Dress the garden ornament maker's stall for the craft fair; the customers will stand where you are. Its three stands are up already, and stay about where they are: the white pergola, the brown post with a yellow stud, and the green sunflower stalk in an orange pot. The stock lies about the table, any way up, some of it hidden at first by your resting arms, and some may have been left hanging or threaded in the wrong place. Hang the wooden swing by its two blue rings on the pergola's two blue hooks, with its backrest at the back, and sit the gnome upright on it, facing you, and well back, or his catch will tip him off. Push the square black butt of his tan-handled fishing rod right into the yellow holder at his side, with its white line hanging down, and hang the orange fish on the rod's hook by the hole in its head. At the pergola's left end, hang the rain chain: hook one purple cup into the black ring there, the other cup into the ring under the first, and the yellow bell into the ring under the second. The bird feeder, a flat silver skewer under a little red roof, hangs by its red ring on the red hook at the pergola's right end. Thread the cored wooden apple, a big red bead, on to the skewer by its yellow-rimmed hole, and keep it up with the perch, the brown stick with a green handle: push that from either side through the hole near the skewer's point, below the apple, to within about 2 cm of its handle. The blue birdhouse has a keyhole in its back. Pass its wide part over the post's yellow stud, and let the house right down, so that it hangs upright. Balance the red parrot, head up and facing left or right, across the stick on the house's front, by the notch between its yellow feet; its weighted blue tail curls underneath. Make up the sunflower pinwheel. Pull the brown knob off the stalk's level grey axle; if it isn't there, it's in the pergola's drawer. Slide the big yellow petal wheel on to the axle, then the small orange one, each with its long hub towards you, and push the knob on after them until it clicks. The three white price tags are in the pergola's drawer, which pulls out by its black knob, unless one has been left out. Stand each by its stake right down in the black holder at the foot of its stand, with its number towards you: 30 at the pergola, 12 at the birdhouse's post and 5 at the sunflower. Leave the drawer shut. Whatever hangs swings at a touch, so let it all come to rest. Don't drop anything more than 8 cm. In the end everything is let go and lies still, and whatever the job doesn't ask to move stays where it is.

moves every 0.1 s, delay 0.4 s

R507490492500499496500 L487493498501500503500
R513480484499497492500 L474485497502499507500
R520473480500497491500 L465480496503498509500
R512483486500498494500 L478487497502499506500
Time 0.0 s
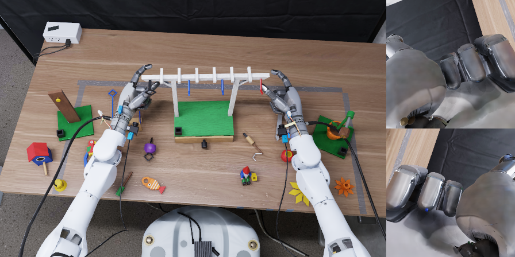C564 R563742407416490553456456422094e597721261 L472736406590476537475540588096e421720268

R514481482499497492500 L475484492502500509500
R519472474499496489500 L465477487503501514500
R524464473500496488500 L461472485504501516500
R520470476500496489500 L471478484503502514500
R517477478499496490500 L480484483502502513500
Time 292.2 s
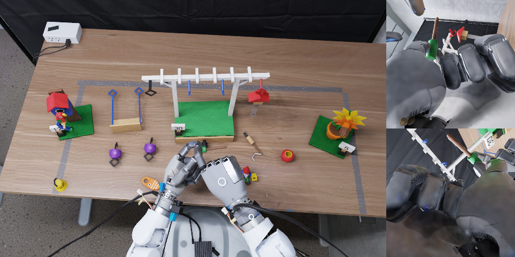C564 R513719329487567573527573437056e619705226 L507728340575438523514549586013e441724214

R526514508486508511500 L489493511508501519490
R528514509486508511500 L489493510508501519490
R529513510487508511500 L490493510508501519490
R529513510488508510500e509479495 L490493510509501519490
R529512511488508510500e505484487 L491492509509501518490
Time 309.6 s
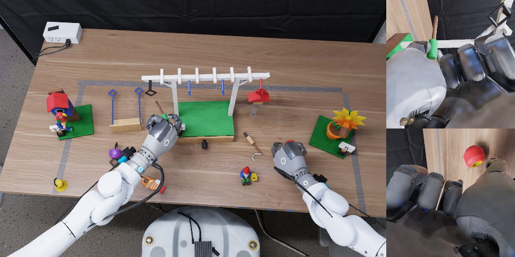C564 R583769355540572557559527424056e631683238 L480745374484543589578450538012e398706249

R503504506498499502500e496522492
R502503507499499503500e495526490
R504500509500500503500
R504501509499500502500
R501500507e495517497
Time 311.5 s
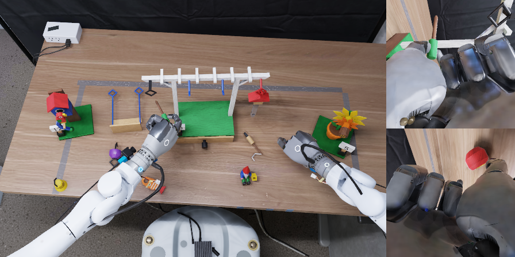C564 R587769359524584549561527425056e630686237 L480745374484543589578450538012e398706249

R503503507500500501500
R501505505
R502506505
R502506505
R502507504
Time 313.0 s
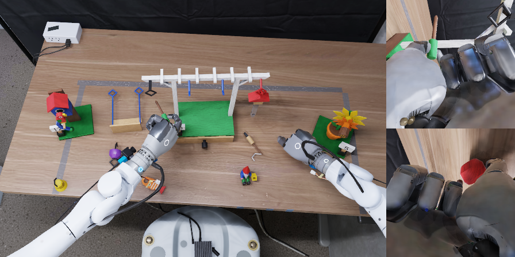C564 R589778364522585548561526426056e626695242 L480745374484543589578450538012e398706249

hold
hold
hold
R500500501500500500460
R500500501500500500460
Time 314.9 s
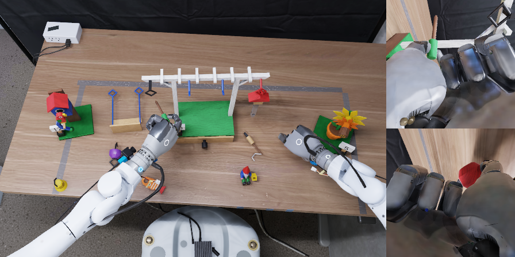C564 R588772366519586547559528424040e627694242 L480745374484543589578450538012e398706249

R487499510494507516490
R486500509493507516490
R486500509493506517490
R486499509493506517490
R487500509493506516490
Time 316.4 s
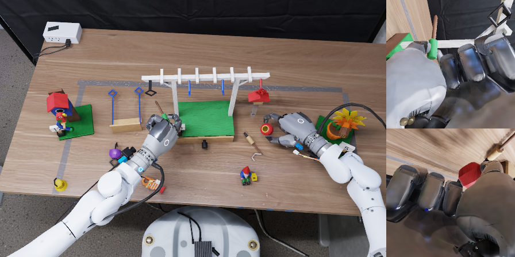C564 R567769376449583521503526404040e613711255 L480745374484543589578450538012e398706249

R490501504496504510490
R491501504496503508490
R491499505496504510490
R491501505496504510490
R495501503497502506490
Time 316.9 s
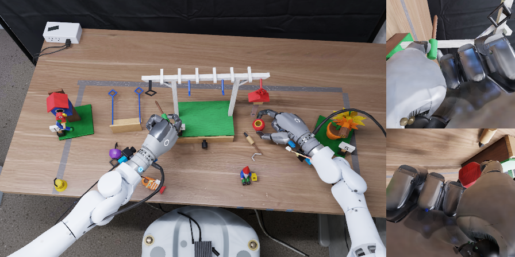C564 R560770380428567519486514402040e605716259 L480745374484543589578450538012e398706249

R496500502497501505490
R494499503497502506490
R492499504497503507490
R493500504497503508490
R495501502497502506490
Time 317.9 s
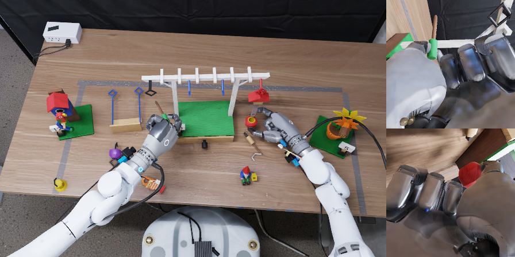C564 R554770383416550520476500403040e598720260 L480745374484543589578450538012e398706249

hold
R499494501
R500490501500500499490
R500488499
R501489498499500498490
R501489498
R501488499499500498490
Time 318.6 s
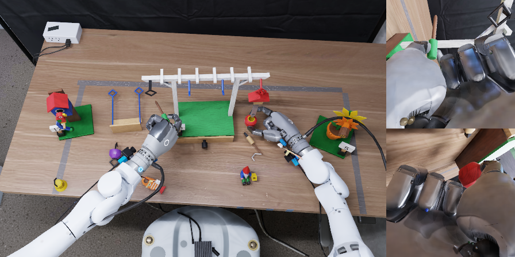C564 R553768384416550521476501403040e598720260 L480745374484543589578450538012e398706249

R501489499
R500488499500500498490
R501485498
R501481498
R501479499
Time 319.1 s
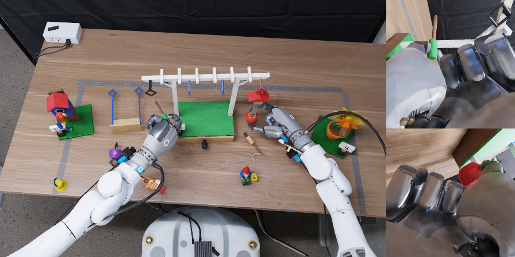C564 R553762384417553520476500403040e601720255 L480745374484543589578450538012e398706249

R501479499
R501479498
R501479498
R501479499
R501479499
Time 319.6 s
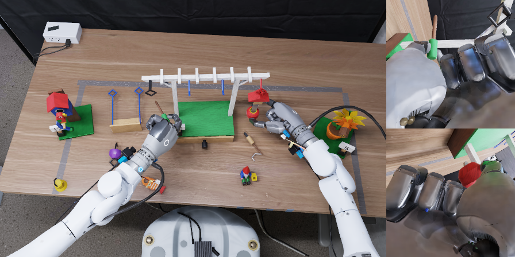C564 R553753384418554520476500403040e604719252 L480745374484543589578450538012e398706249

R501487499
R501496498
R501502498
R501502499
hold
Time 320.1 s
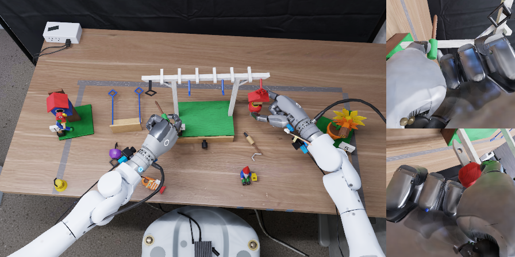C564 R553744384418554521476500403040e606717250 L480745374484543589578450538012e398706249

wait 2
L513502493500503500490
L526503486500505500490
L535504481500506500490
L523502488500504499490
L522503488499503499490
L527503486500504500490
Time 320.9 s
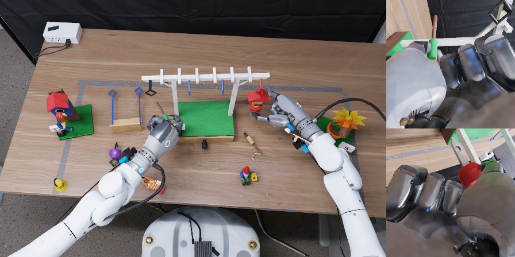C564 R553743384418554520476500403040e607717250 L482745372486543589579450537012e398707249

L535504481500506500490
L536505483499506499490
L537504486499506499490
L538503487500507499490
L538503489500507499490
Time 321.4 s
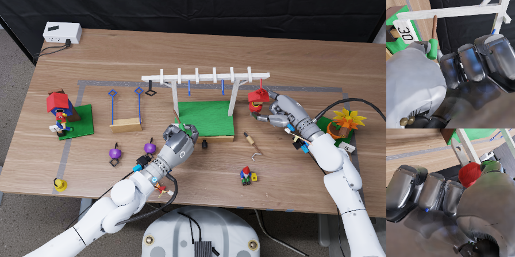C564 R554743384418554520476500403040e607717250 L495747365492543590581450531012e401710248

L537506492500506500490
L538505494500506500490
L539505496500507500490
L539504499500507500490
L538505501500506500490
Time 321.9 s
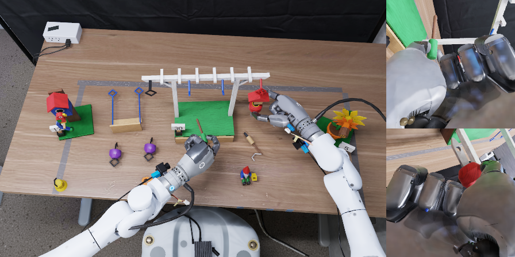C564 R554743384418554520476500403040e607717250 L513749357502543590584450522012e407715249

L538504504500506499490
L538504506500507499490
L534504508500506500490
L523502506500504500490
L519501505500503500490
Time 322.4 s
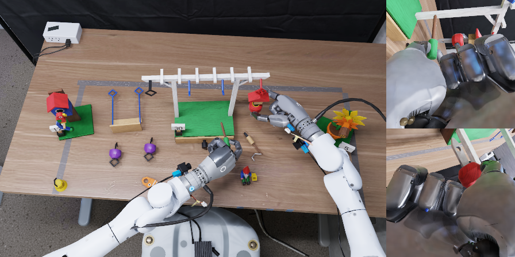C564 R554743384418554520476500403040e607717250 L533752355513544589585450512012e417721255

L518502505500503500490
L518502505
L514502504501502501490
L512502503500502501490e505499511
L509502502500502500490
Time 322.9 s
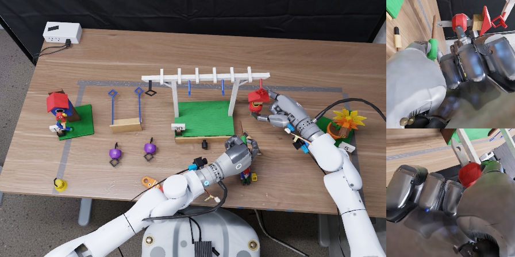C564 R554743384418554520476500403040e607717250 L544754357519544588586449507012e425724261

L508501503
L508501502500502500490
L508501502
L507501502
L505501501
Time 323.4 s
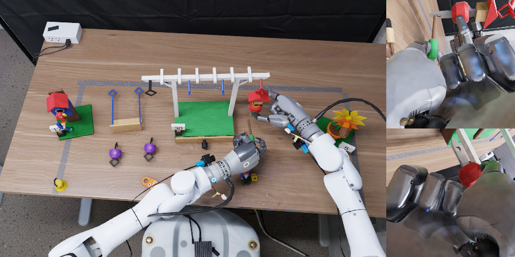C564 R554743384418554520476500403040e607717250 L550755359522544587586450504012e429724266

L502501500
hold
hold
L499501501501503500490
L497501503502506500490
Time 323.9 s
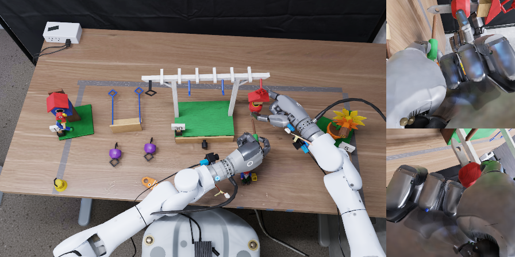C564 R554743384418554520476500403040e607717250 L553755359523544587586449502012e431724267

L494501507502506501490
L492501509502506501490
L493501508502506500490
L493502508503505500490
L495501506502503501490
L496501504
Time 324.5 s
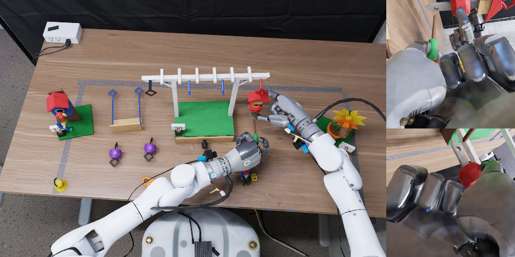C564 R554743384418554520476500403040e607717250 L553755360532542585586449493012e430723270

L498500501
hold
hold
hold
L500500502500499499490
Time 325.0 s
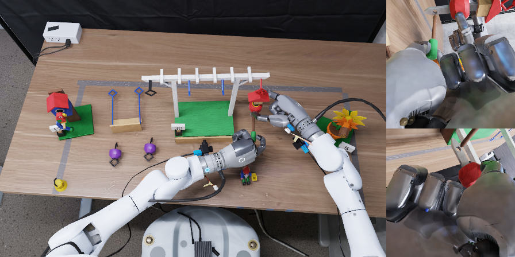C564 R554743384418554520476500403040e607717250 L551755362535540585586450488012e429722273

L501500503
L502500503500498498490
L502500503500497498490
L501501503
L500502503
L500501505
L500500505
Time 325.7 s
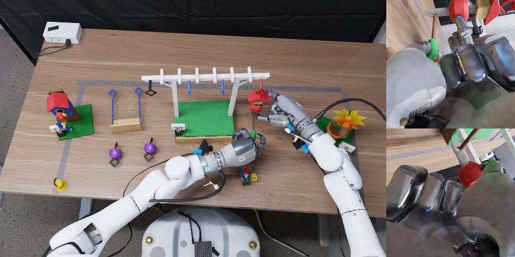C564 R554743384418554520476500403040e607717250 L551755363535539585585448489012e429722273

L501499506
L500499506
L500499505
L500499506
L500499506
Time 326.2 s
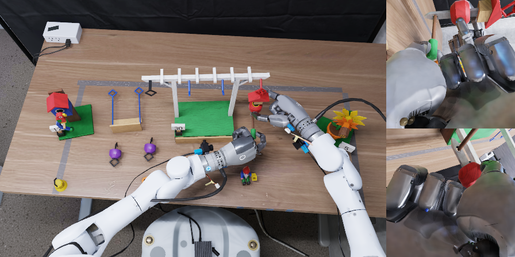C564 R554743384418554520476500403040e607717250 L552755365534539586585448490012e431722273

L500499506
L500499504
L500499503
L500499502
hold
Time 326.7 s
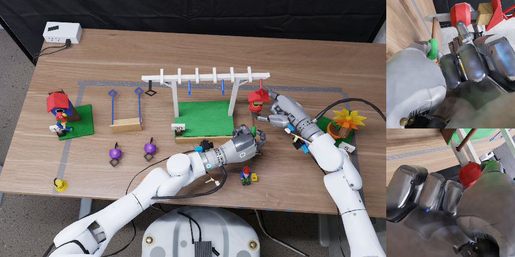C564 R554743384418554520476500403040e607717250 L552755367534539586585448490012e432722274

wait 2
L500499503
L500500504
L500500504
L500499504
L500499508
L500499512
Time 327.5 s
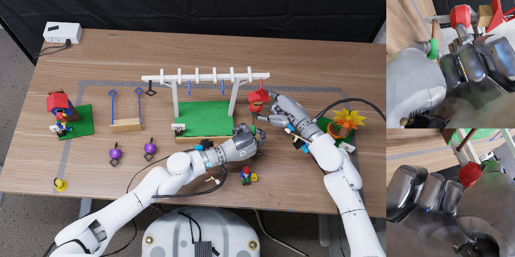C564 R554743384418554520476500403040e607717250 L552755368534539586585448490012e432722275

L500500513
L500499512
L500499510
L500499506
L500500506
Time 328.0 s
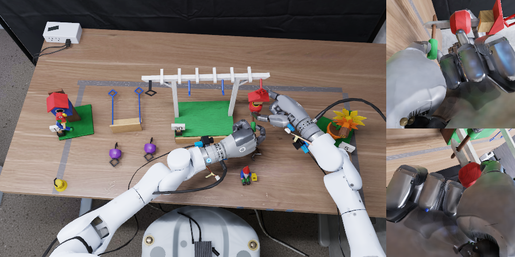C564 R554743384418554520476500403040e607717250 L552755372534539586585448490012e434722277

L500500507
L500499508
L500499507
L500499504
hold
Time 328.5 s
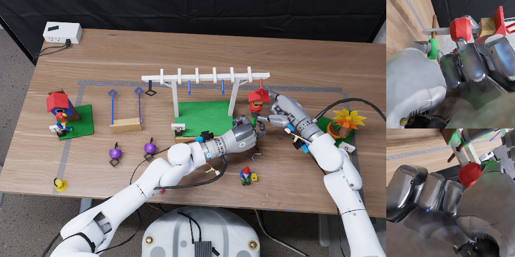C564 R554743384418554520476500403040e607717250 L552755375534539586585448490012e435721279

hold
hold
R500504500
R500509499
R500508500
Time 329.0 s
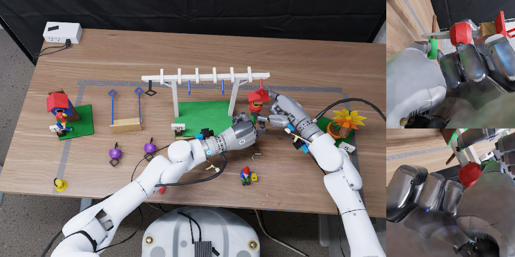C564 R554743384418554520476500403040e606717250 L552755377534539586585448490012e436720281

R500507501
R500506501
R500507501
R500507501
R500507501
R500507501
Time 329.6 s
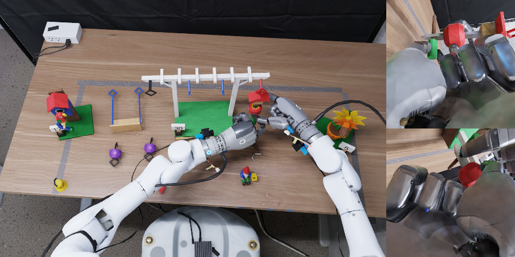C564 R554747383418554520476500403040e606718250 L552755377534539586585448490012e436720281

R500505501
R500503501
R500503501
R500503501
R501503501
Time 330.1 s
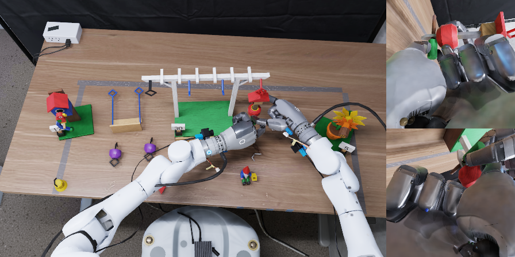C564 R553749383418554520476500403040e605718251 L552755377534539586585448491012e436720281

R501503500
R501502500
R500502500
R500502500
R501502500499500500517
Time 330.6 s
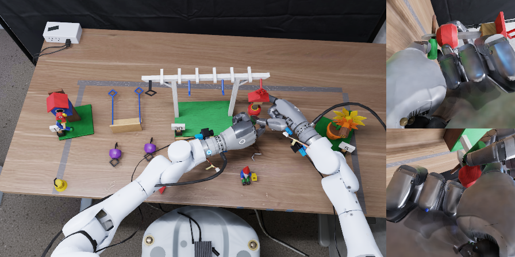C564 R553749384418553520476500403040e605718251 L552755378533539586585448491012e436720281

R501502500499500500517
R500502500499500500515
R498498499
R498498499
R499498499
R499499500
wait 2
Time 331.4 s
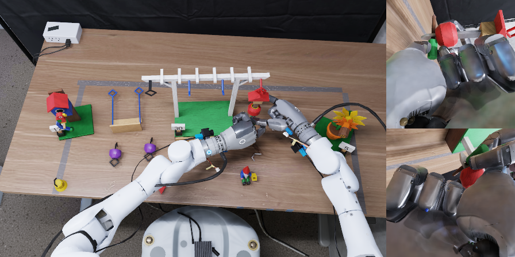C564 R554750384418554520476499403052e605718251 L552755377534539586585448490012e436720281

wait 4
L500501500500500500527
L500501500500500500527
L500501500500500500520
hold
hold
hold
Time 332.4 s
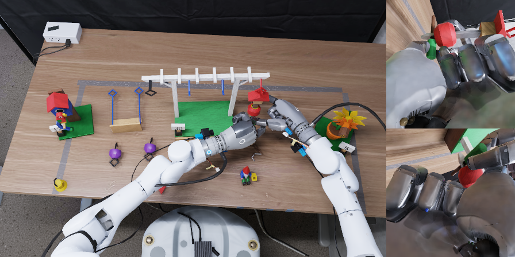C564 R554750384418554520476499403052e605718251 L552755378534539586585448490032e436720281

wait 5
R512492497 L495494486
R524485495 L490488474
R532481494 L487487466
R522488496 L490493476
R521490490499501497500 L485496487496498499500
R524489483498501496500 L478496495494496497500
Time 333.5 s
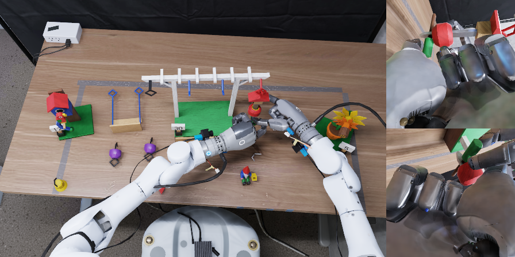C564 R556748383418553520476499403052e606717250 L551753375534538586585448490034e434721279

R530486481499501495500 L473494497494495496500
R530487479498501494500 L472496498492494496500
R530488477498502494500 L471497500490493495500
R529488476498502493500 L471497501490492495500
R529489476497501493500 L470497502490492495500
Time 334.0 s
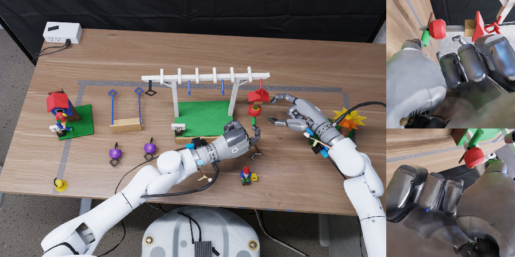C564 R569740377420557520475499403052e614711243 L543748367532543585583444497034e424720271

R529488476497501493500 L470497501490493495500
R530487477498502494500 L468496502490493495500
R529488477498502494500 L468496502490492495500
R529488477498502493500 L468496502491492496500
R529487477498502493500 L469496501491493496500e483490491
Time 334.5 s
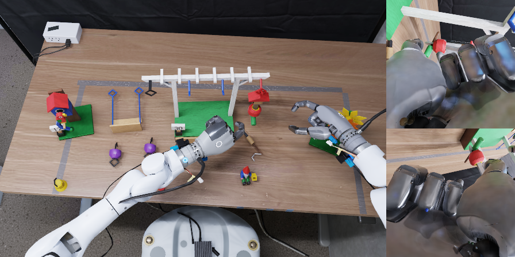C564 R583733366427566519472497404052e621703231 L529746369526555579576438518034e416718265

R529487477497501494500 L469497502490493495500e483489492
R529487477497502494500 L468498503490493495500
R529487478498502494500 L468498503491493495500
R529487478498502493500 L468500502491492496500
R530487478498502493500 L469501502490492496500
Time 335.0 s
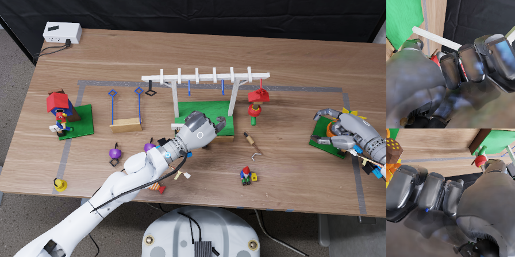C564 R596727354434573518470496405052e624696220 L514744370522567571567437539034e409715260

R530486478498502494500 L469501501490493495500
R530486478498502494500 L468501502491493495500
R529486478498502494500 L468503502491493495500
R528485478499502493500 L469502502490493495500
R518491487499501496500 L465502503489492495500
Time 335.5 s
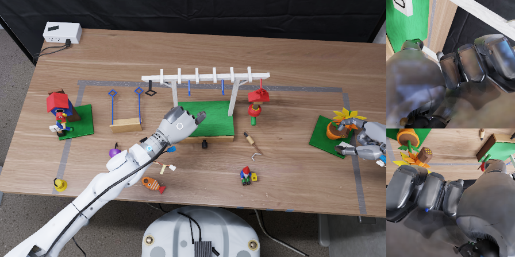C564 R609720343443580516467495406052e624691212 L500743373520577561555440558034e403711256

R507497495 L462502503488491495500
L470502502491493496500
L470503502491493496500
L466506502489492494500
L469505503491493496500
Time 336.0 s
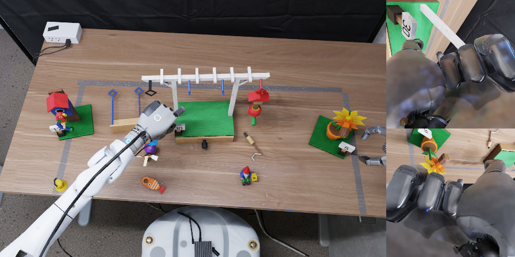C564 R619715336449584516464496407052e623689207 L486744374521584549542447574034e399707253

L468506503491493496500
L466507502489492495500
L468507503491493496500
L469507503491493496500
L466510502489492495500
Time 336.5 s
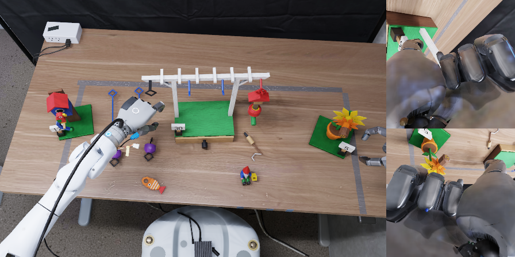C564 R619716335449585515464496407052e623689207 L472746376523590537527457586034e396704251

L469508503491493496500
L469508503491493496500
L467509503489492494500
L469507504491493495500
L471505505491493496500
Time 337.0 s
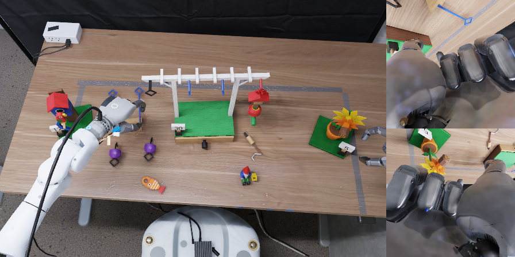C564 R619716335449585515465495407052e623689207 L457749378527593524512472595034e394701251

L474505504490493495500
L475504505491493495500
L482506504495495497500
L489508503498497499500
L494510502498499499500e499498504
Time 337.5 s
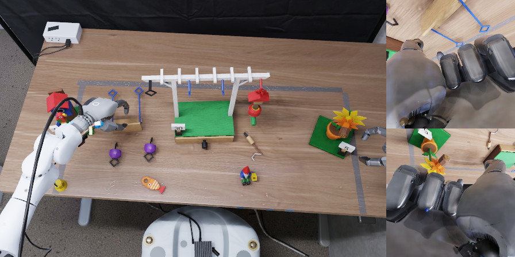C564 R619716335449585515465495407052e623689207 L443754379534594510499490599034e394700252

L496509501e499497504
L495506501499499500500
L496505501
L496506501499499499500
L497507500
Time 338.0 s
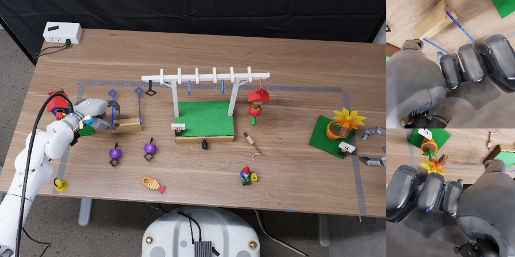C564 R619716335449585515465495407052e623689207 L436758381537593505492498600034e394700255

L498504501
hold
hold
hold
hold
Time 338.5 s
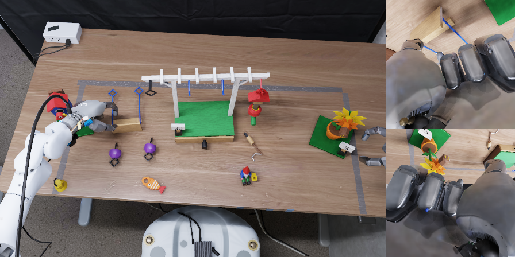C564 R619716335449585515465495407052e623689207 L434762381538593504490499600034e394700256

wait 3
L502510500499499500490
L504518501499499500490
L503516500499499500495
L503513500
L502512501
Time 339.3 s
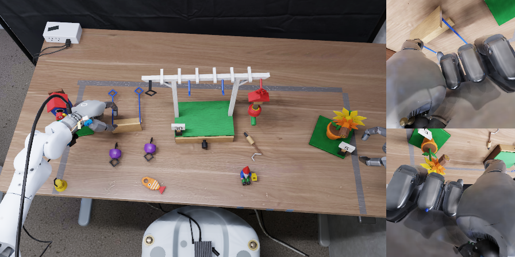C564 R619716335449585515465495407052e623689207 L434762382538593505490499600031e395701256

L502513500
L502511500
L501509501
L501505500
L501504500
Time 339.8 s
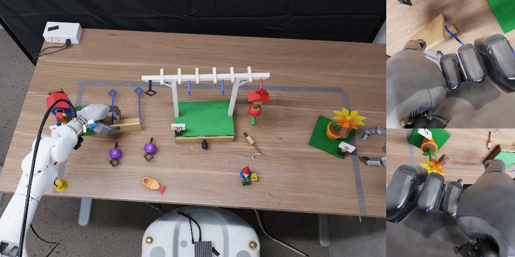C564 R619716335449585515465495407052e623689207 L436770382538593504489500599026e397703257

L500505500
L501507500
L501507500
L501504500
hold
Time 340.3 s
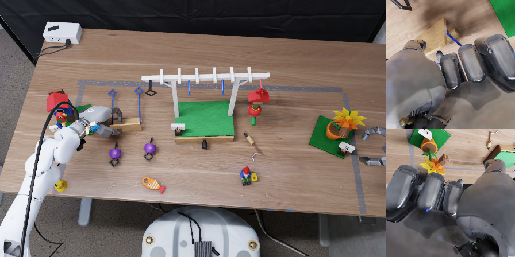C564 R619716335449585515465495407052e623689207 L437772382538593504489500599026e398704258

hold
hold
L499500500500500501474
L500500500500500501474
hold
